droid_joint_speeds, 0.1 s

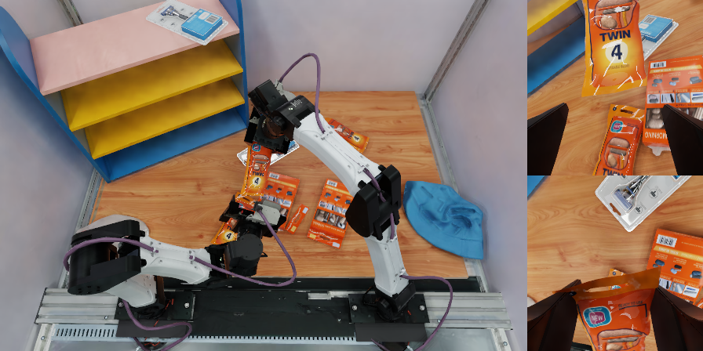R joints 40 123 125 -60 9 51, 396 28 195, 50 22 -84, -14 -93 -33, 63. L joints -77 84 28 47 -70 13, 229 54 163, 99 -10 -7, -12 -93 -36, 90. Camera -159 0 965, 51 2 -86, 1 -100 -2

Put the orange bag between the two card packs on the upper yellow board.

[0.00, 0.00, 0.00, 0.00, 0.00, 0.00, 0.75, 0.40, 0.30, 0.21, 0.21, 0.39, 0.15, 0.00]
